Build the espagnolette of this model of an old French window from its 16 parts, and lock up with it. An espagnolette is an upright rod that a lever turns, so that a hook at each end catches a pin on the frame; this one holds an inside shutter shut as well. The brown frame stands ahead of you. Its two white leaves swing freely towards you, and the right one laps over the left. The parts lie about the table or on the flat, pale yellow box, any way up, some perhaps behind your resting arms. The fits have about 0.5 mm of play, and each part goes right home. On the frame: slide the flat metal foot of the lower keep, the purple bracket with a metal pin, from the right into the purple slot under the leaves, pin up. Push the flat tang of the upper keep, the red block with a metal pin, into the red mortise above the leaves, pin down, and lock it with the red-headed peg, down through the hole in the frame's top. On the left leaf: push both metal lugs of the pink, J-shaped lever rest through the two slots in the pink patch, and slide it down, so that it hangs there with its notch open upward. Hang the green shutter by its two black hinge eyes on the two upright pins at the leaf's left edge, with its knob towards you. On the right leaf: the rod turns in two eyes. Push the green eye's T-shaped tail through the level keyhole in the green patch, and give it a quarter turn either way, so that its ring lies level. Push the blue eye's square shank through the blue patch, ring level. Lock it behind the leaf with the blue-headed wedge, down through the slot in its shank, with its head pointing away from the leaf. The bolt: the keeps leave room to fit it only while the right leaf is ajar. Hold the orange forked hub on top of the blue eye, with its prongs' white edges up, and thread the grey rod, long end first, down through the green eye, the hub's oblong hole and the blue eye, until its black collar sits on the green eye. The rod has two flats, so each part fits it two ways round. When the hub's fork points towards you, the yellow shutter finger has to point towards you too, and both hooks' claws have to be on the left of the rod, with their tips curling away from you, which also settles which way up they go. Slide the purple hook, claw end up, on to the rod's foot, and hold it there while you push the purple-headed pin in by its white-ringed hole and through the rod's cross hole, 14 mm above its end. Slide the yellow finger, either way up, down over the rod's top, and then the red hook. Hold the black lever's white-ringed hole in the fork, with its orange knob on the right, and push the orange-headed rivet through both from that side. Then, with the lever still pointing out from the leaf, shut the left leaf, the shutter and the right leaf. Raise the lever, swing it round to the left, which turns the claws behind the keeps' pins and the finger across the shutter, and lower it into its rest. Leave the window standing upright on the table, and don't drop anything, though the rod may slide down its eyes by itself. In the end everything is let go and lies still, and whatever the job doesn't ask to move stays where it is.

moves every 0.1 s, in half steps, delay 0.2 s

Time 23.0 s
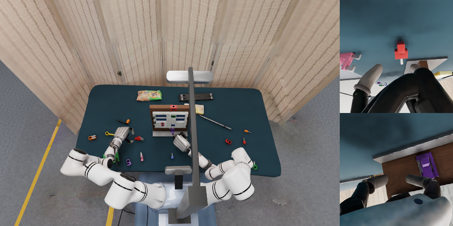C560 R524798385514554583407479530031e597741323 L442800383571571501503496600042e401704316

R561502507495528518500
R577504511495534521500
R575504508493534522500
R573504509493534520500
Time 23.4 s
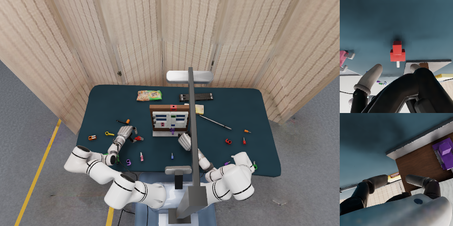C560 R533798386521558579416470544031e599743318 L445802385572570498504499600042e403705319

R572504508493534520500
R570504506495534521500
R572504508495534521500
R572504508495534521500
